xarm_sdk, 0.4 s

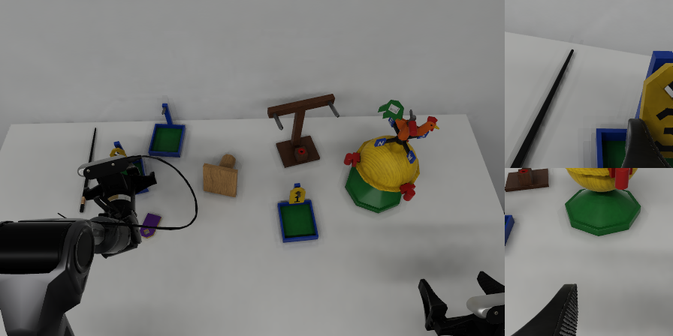R 167 -281 132, 90 10 -43, 9 -100 -4, 100. L 467 337 66, 90 21 -37, 23 -97 0, 32. Camera 18 67 782, 52 -2 -86, -4 -100 0
right.set_servo_cartesian([167.0, -281.4, 131.8, -175.2, -64.4, 0.8])
right.set_gripper_position(850)
left.set_servo_cartesian([467.3, 337.4, 65.9, 179.6, -68.4, 13.6])
left.set_gripper_position(269)

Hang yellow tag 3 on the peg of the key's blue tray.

right.set_servo_cartesian([167.0, -281.4, 131.9, -175.2, -64.4, 0.8])
left.set_servo_cartesian([467.3, 336.5, 63.8, 179.9, -67.8, 13.0])
left.set_gripper_position(241)
